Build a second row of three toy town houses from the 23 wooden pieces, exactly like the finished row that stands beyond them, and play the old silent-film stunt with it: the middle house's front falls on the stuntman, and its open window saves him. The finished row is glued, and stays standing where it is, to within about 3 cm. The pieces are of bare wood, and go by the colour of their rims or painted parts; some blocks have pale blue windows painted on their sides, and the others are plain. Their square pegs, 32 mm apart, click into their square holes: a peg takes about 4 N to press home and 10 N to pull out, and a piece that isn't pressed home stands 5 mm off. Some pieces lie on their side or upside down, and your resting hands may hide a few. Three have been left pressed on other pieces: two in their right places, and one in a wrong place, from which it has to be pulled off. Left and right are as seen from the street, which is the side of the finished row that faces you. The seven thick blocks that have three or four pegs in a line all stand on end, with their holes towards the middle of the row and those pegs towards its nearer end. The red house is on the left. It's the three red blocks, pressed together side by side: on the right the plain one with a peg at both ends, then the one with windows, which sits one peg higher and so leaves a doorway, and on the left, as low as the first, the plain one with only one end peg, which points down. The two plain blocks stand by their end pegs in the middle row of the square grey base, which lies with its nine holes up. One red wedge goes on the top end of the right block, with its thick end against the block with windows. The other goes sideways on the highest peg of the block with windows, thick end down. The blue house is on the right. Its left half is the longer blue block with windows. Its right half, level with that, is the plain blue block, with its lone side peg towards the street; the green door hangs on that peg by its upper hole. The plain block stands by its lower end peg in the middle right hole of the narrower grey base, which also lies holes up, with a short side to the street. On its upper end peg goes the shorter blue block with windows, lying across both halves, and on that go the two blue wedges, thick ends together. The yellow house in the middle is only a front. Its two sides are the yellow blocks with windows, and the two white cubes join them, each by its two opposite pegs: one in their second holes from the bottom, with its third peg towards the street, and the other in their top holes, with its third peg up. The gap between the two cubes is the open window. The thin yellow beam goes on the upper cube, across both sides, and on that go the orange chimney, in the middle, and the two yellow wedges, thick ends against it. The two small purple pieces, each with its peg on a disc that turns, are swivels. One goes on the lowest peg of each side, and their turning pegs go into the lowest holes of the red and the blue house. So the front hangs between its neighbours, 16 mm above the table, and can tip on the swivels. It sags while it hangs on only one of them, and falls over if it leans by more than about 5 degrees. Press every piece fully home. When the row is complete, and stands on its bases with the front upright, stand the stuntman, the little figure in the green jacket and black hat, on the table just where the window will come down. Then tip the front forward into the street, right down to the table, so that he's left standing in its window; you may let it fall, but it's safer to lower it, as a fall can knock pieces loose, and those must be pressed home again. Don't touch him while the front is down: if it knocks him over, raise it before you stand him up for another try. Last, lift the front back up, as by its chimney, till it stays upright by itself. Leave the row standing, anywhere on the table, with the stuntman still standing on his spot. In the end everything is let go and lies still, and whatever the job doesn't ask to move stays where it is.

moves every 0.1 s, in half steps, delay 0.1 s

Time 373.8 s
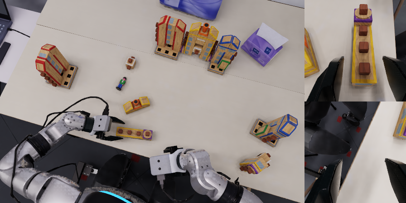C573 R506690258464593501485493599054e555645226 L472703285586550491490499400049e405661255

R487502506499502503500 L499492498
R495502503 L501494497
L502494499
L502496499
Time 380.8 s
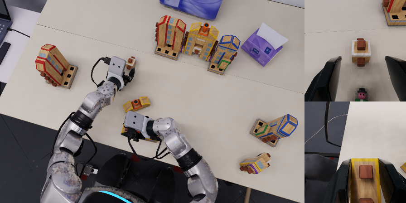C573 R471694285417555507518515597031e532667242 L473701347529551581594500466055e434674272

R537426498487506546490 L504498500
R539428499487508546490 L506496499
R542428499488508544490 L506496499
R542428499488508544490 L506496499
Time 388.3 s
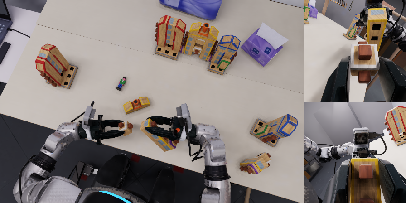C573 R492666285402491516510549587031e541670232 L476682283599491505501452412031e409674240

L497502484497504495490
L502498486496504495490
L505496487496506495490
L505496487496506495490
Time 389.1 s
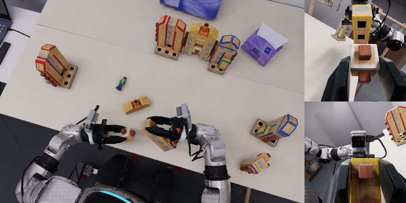C573 R492666285402491516510549587031e541670232 L479681278599485497490452413031e411675240

L496500497
L496500500
L496500500
L496502500
L496500500
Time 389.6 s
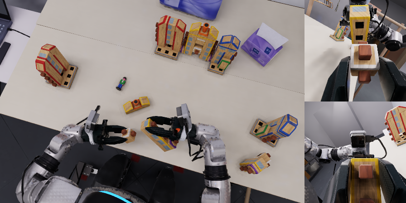C573 R492666285402491516510549587031e541670232 L479680278599484496489452413031e411675240

L496500500
hold
hold
hold
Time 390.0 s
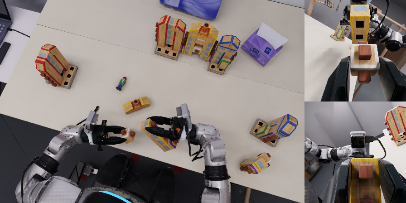C573 R492666285402491516510549587031e541670232 L478681278599484497490452413031e410675240

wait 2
L505496502
L511494504
L513490505
L515490504
L517490503
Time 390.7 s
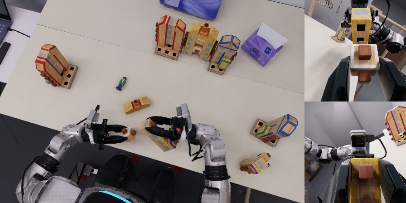C573 R492666285402491516510549587031e541670232 L479680279599484498491451413031e411675240

L512494503
L512492501
L514492502
L517490503501502502490
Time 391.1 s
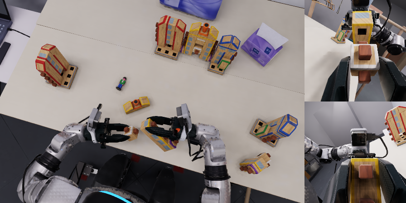C573 R492666285402491516510549587031e541670232 L481678279599484498491451413031e411676241

L514492502
L512492501
L512492503
L512492501
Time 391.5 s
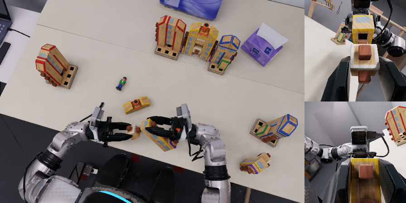C573 R492666285402491516510549587031e541670232 L483677280599484498491451413031e412676243

L509494500
L508496498
L509496500
L509494500
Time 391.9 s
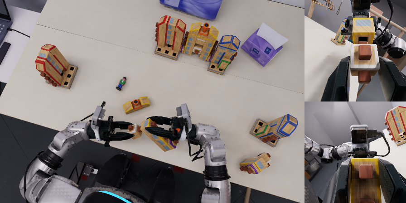C573 R492666285402491516510549587031e541670232 L484676280599485498491451413031e412676244

L509494500
L509494500
R499502498 L509494500
R499502498498500501490 L508494498
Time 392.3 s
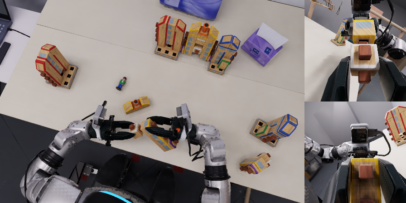C573 R492666285402491516510549587031e541670232 L485676281599485498491451413031e412676244

R497502499e506494499 L507494496
R497502499e506494499 L505496497
R497502499 L504496498
L504496500
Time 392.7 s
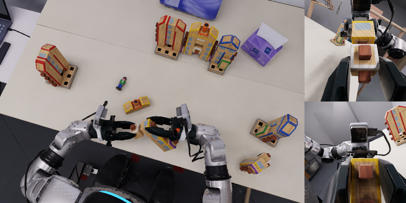C573 R492666285402492516510549587031e542669232 L486675281599485498491451413031e413676244

L503496501
hold
hold
hold
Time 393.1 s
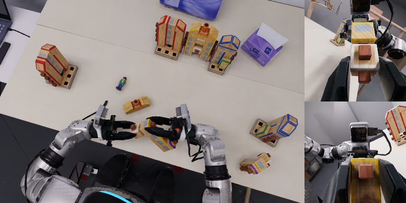C573 R492666285402491516510549586031e541669232 L486675281599485498490451413031e413676245

R498504496497498499490 L504496500
R496508495 L507492501
R495510494496496497490 L508490503
R490512494496496497490 L508488503
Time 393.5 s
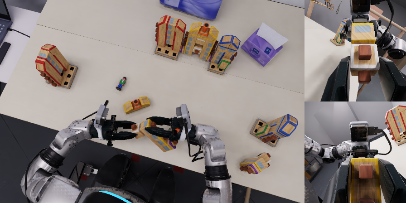C573 R492667285402491516510550586031e542669232 L487675281599486497491451413031e413676245

R489514492495496498490 L508488503
R489512492495496498490 L506488504
R488514490494494496490 L505486502502500495490
R486516489494494496490 L505486502504500494490
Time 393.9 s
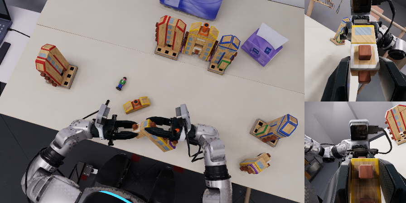C573 R492667285402492516510550586031e542669232 L488675281599487497491450414031e413676246

R486516489494494496490 L505484502504500494490
R483518488494494496490 L505484502504500494490
R483520488492492497490 L505484502504500494490
R500500500500500500490 L500500500500500500490
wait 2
R496502497
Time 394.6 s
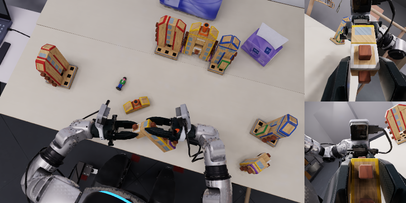C573 R492667285402492516510550586031e542669232 L488675281599487497491449414031e413676246

R496504497
R496504497 L502498499500500500519
R496504497 L500498500500500500519
R496502497 L500498500500500500515
hold
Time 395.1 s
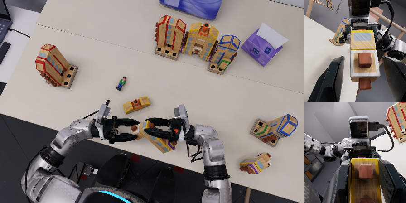C573 R491668284401492515509551585031e541669232 L488674281599486497491450414048e413676246

R504498503 L498504501
R504498503
R504498503
L487504500
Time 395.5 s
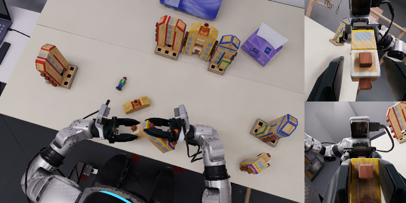C573 R491668284401492515509551586031e541669232 L488674281599486497491450414049e413676246

L474508502
L448510503
L429510506
L434508506
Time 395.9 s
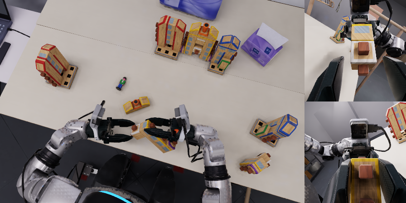C573 R491668284401492515509551586031e541669232 L482676280599487497491449414049e411674244

R501500506495506498490 L461500508
R503498512492512497490 L485498505
R506496522485520496490 L495500503
R510496531480526496490
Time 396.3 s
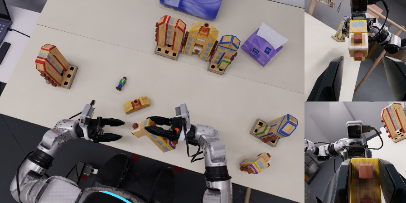C573 R492668286402495521515553584031e542669231 L476676281599487497491450414049e408672242

R514498538477530494490
R516498541476532492490
R518496545474534493490
R517494548475534494490
